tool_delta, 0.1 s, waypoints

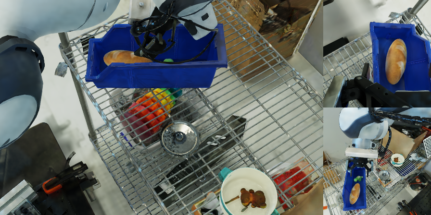R -55 724 615, -52 84 16, 2 -18 98, 88. Camera 931, 0 86 51, 100 0 0

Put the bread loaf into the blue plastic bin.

R499501501500499500499
